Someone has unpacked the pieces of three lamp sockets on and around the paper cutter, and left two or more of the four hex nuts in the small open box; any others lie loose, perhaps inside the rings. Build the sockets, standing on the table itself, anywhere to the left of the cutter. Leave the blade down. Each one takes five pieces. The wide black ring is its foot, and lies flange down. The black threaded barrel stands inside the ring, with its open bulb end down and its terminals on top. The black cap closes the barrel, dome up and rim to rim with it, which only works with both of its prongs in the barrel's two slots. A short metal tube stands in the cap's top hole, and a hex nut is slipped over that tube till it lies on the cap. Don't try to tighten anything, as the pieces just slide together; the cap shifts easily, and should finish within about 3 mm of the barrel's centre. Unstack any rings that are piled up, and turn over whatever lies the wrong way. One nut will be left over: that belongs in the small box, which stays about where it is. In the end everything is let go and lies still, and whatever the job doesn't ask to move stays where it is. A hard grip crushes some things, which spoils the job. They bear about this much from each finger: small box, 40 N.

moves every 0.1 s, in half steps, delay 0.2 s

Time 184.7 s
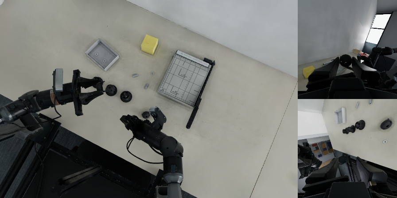C579 R480727274436565540548575454049 L462695303597495523521476405035

R553578500495506464500 L496526566495472517490
R559576501498506460500 L492534565496472521490
R564576502502504455500 L490542565494472523490
R553560502503504463500 L491534551496478519490
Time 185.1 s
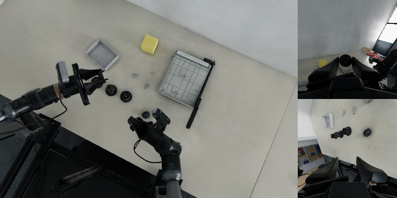C579 R488738273451578539560563451049 L461702314592507539540476411035

R556556504505500462500 L489540547492478522490
R558556507509498460500 L485548548488478525490
R550544507508498468500 L489538537492484520490
R549542509512494465500 L487546529488486525490
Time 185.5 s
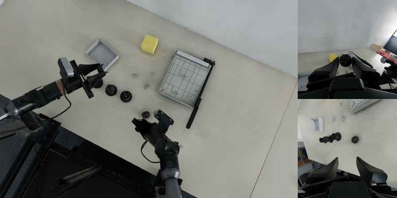C579 R496747273467586539572550452049 L458711323584522550555477419035

R549540511515490462500 L485554527485486529490
R541532511512492469500 L488542523488488523490
R535528514516486468500 L483548516486490525490
R532528516518482468500 L480558512483490528490
